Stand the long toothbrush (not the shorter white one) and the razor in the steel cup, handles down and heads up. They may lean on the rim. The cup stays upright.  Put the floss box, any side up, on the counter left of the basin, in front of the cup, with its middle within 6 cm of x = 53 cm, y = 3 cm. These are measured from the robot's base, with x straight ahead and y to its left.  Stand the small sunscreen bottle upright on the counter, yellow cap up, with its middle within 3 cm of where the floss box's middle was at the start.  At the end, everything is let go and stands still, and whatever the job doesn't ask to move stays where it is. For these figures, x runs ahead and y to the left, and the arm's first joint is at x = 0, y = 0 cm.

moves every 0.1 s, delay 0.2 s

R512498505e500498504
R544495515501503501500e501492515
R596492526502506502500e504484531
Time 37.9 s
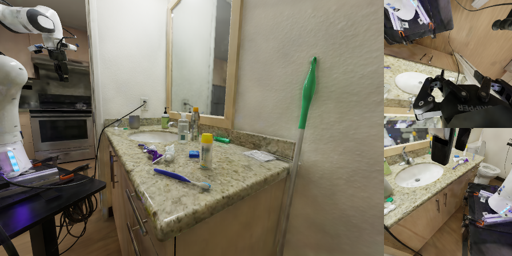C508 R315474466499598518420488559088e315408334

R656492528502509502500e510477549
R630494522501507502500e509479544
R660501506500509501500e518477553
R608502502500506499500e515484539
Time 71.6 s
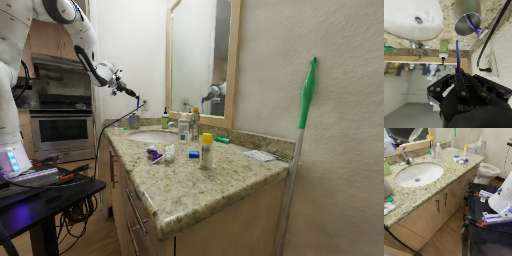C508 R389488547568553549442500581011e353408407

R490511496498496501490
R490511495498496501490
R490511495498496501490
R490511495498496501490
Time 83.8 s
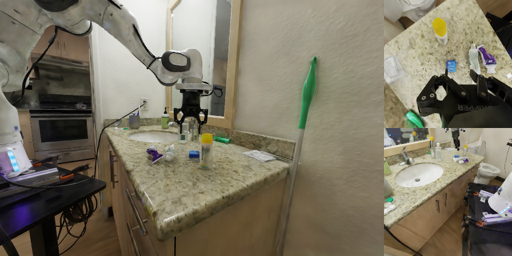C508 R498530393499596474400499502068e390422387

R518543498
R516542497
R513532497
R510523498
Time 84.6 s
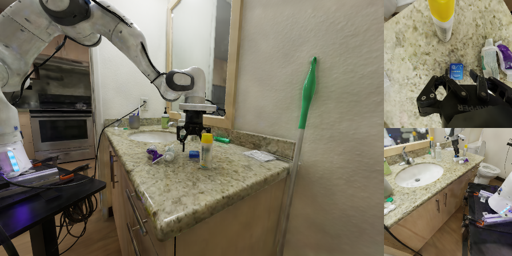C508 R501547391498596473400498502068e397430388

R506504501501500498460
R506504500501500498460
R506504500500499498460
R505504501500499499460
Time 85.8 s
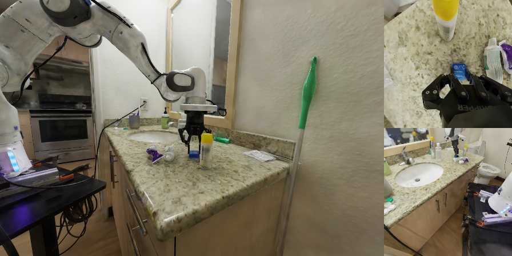C508 R503548391500597474400500501040e397430388

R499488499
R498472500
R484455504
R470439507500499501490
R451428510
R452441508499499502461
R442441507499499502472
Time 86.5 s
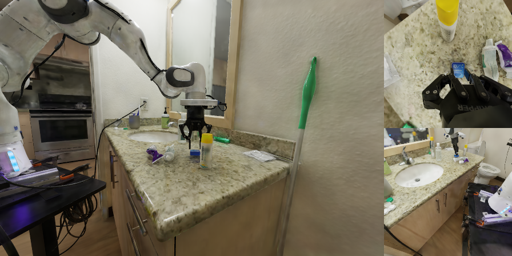C508 R502538393502597474400502501028e393426388

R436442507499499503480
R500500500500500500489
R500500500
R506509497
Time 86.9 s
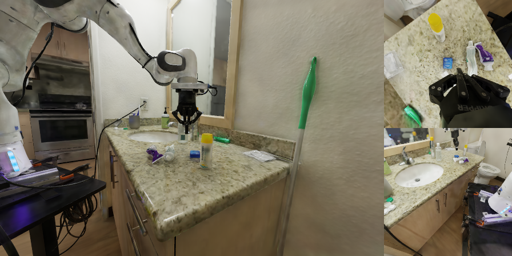C508 R493526397503597475400503500000e386418387

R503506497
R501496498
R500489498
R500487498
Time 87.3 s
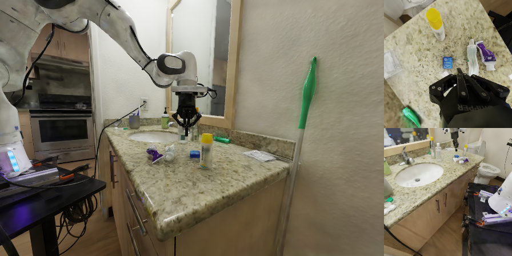C508 R495531397502597474400502500000e386418388

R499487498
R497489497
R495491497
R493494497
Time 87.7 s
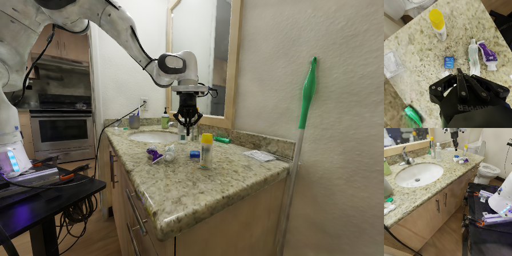C508 R496530397503597475400504500000e386419388

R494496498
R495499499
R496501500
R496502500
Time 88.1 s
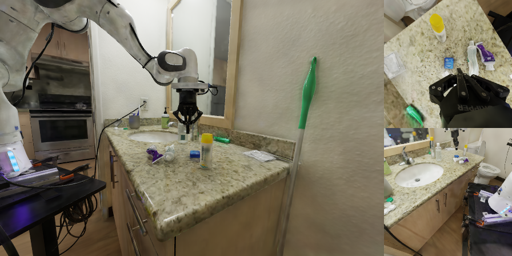C508 R495528396503597474400503501000e386418387

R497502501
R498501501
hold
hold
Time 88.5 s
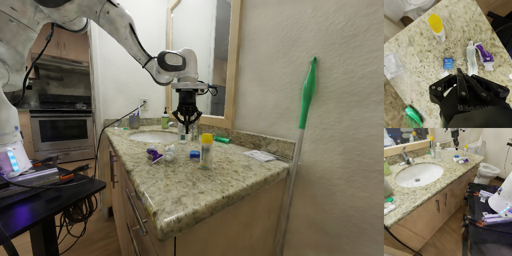C508 R495528396502597474400502501000e385418387

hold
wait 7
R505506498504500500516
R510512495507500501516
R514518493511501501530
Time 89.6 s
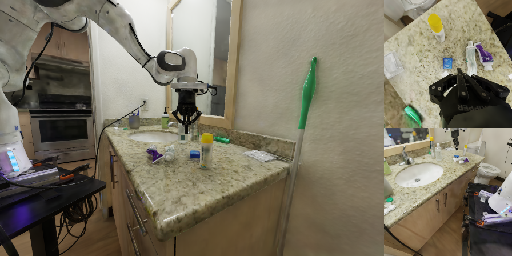C508 R494528396502597475400502500008e386418386

R518523491513501501520
R520524492513502501533
R520523494512501501527
R520520498511501501517
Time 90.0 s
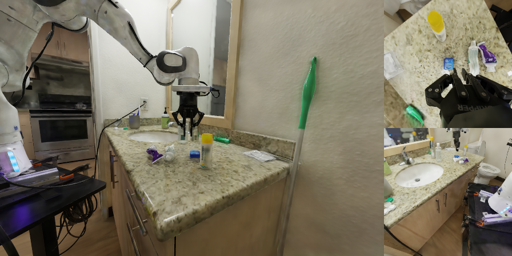C508 R496532393501599484400501500032e387419384

R518514502508501500508
R517512503507501500516
R517511503507501500517
R517512503507501500514
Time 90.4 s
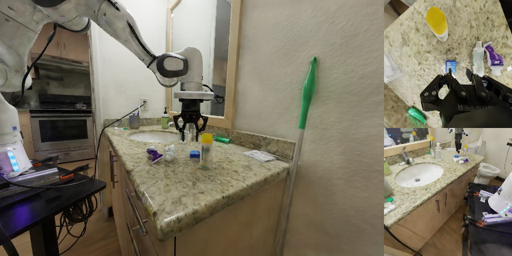C508 R498535391500600491400500501051e390421382

R518513500507501500500
R518514499507501500500
R516512500506501500500
R514510502505501500500
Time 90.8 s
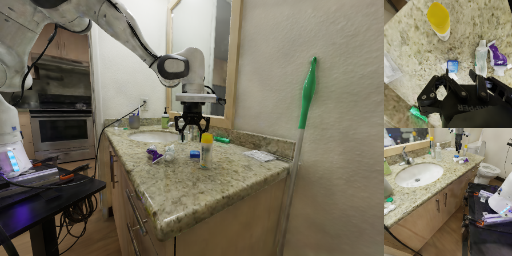C508 R500537391500600496400500501065e391422380

R513507503504501500500
R512506504503501500500
R511505504503501500500
R511506504
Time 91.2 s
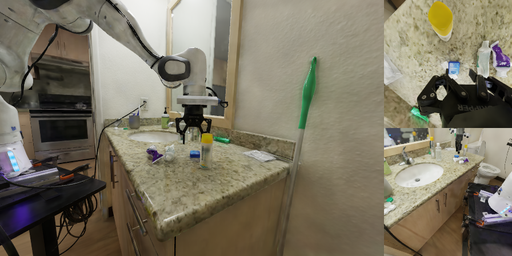C508 R501538391500600498400500501065e393424380

R509506502
R506505500
R503503500
hold
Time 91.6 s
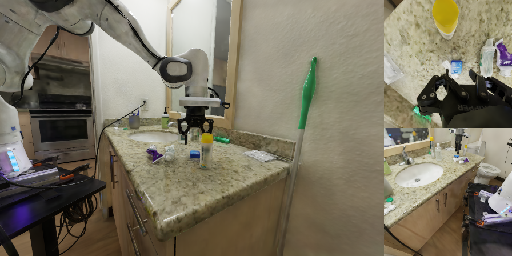C508 R504540391500600500400500502065e394425379

R499498501
R497497501
R497498500
R496498499
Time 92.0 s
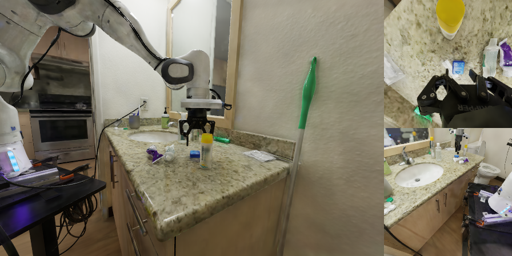C508 R505540392500600500400500502065e395426379

R497498499
R497498499
R498498499
R498498499
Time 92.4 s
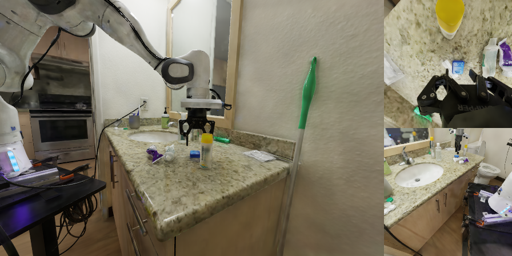C508 R504540392500600500400500502065e395426379

R498498499
R497505499
R496512498
R496518498
R496524498
R499524498
R502523498
R504519499
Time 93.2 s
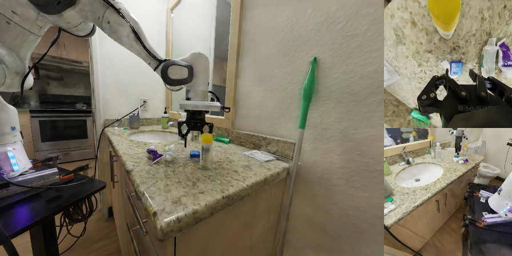C508 R502543391498600500400498502065e396427379

R504515499
R504512499500500497500
R504510499500500497500
R504509499500500497460
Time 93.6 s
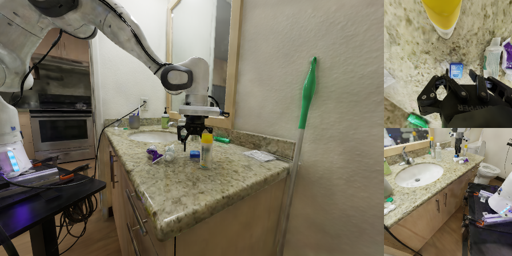C508 R502547391497600500400497502065e397428379

R504509499500500497460
R503509499500500497460
R502508499500500498460
R501505499500500499460
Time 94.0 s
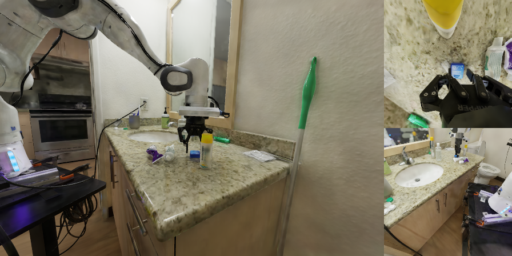C508 R503548391499600500400499502042e397428379

R500505499499500500460
R499505499499500500460
R499505499499500500460
R499505499
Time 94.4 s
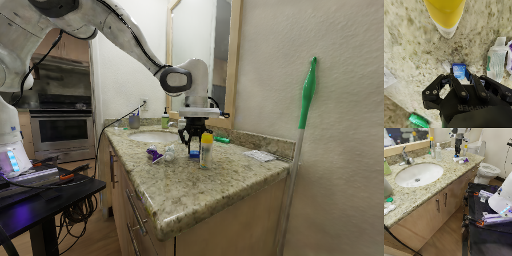C508 R503548391500600500400500502040e396427379

R499505499
R499505499
R499505499
R498489499
R497474499
R483457503
R470441507499499500490
R453431511
R456443510
R448444511499499502490
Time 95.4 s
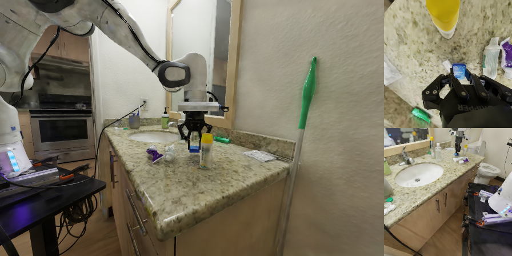C508 R501538393502600501400502501040e391422379

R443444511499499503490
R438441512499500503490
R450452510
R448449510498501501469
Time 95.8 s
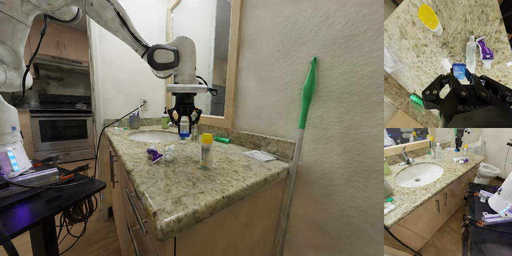C508 R489525396501600501400501498030e379412379

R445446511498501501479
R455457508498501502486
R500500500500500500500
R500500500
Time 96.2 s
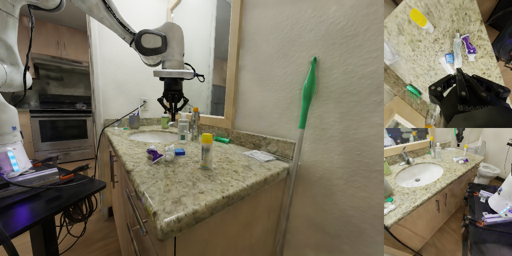C508 R477512400501600502400501496000e369405378

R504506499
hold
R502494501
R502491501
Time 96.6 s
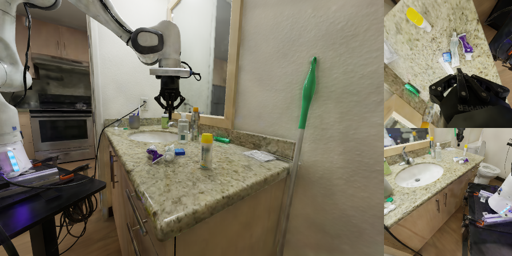C508 R477515400501600502400501497000e366404378

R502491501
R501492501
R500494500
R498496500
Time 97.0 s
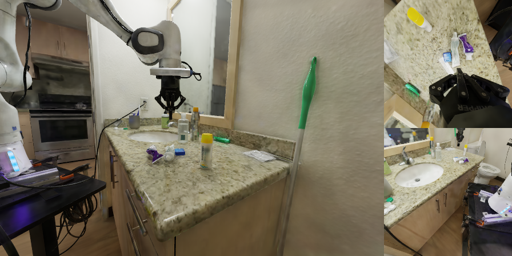C508 R478513400502600502400502497000e366404378

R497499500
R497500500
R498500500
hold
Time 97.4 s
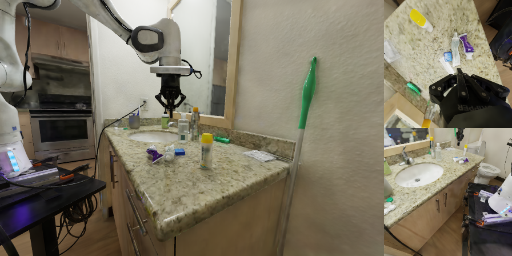C508 R478512400502600502400502497000e366404378

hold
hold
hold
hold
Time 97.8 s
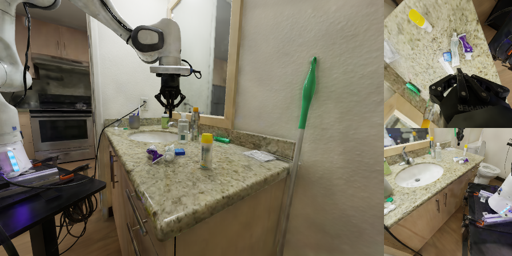C508 R477512400501600502400501496000e366404378

R503505500500508501514
R505510499499516501507
R508514499499523501512
R510518498498526501500
R513520498498527501515
